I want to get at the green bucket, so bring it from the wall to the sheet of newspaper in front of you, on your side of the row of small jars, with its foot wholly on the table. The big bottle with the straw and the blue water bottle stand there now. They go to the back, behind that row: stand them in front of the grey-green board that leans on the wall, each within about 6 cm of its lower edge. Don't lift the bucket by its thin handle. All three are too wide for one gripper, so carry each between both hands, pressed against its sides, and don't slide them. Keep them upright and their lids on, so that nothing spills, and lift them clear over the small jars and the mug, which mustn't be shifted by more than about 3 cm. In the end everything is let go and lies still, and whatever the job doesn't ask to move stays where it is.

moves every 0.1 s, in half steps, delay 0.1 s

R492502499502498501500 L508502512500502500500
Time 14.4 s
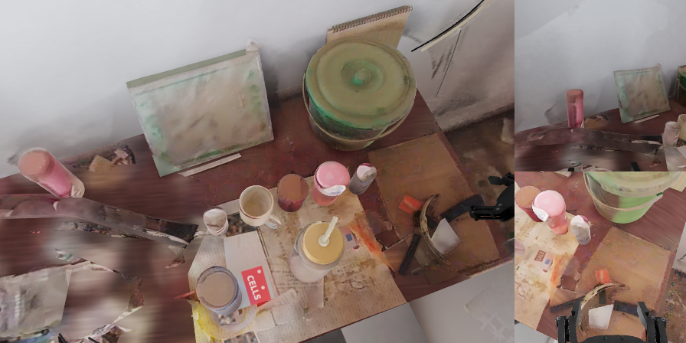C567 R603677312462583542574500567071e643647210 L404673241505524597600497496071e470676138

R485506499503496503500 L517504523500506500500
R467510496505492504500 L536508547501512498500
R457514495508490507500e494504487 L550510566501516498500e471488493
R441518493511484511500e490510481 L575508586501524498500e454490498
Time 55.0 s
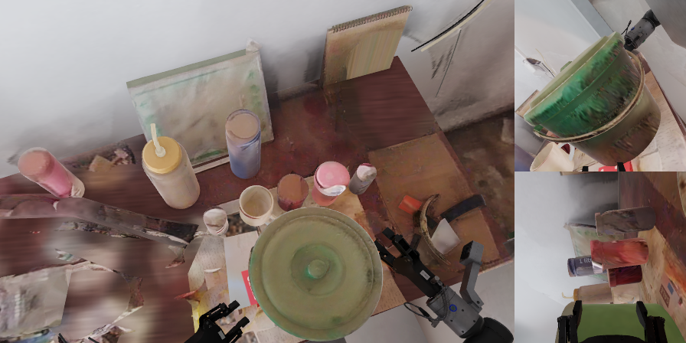C567 R565706299434506575495599487069e617661181 L491714261577514562541564435048e408653172

R511492504 L492502493500500500523
R504498501 L497502497500500500510
hold
hold
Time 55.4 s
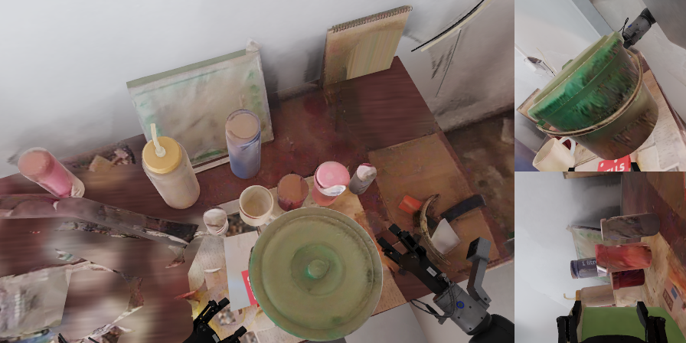C567 R566705300434506575495599487069e618660181 L489714261577514562541564435070e408651172

hold
hold
hold
hold
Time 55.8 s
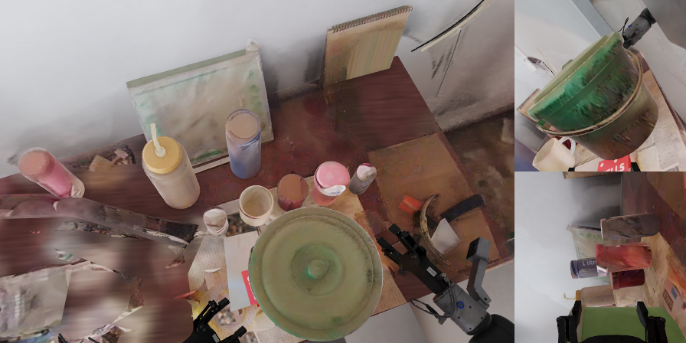C567 R566705300434507575495599487069e618660181 L489714261577514562541564435070e408651172

hold
hold
hold
hold
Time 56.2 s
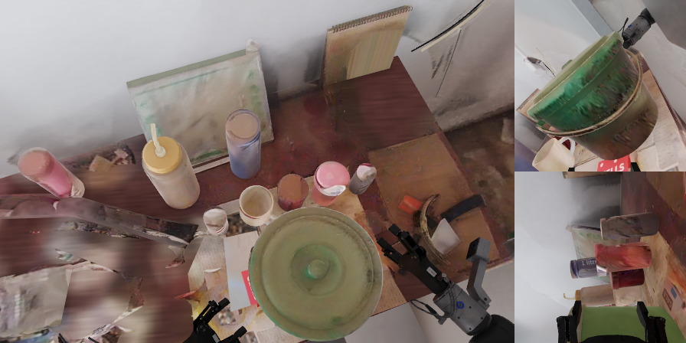C567 R566705300434507575495599487069e618660181 L489714261577514562541564435070e408651172

hold
hold
hold
hold
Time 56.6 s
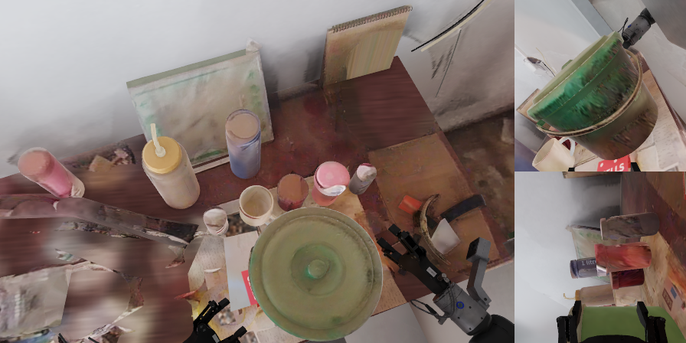C567 R566705300434507575495599487069e618660181 L489714261577514562541564435070e408651172

done
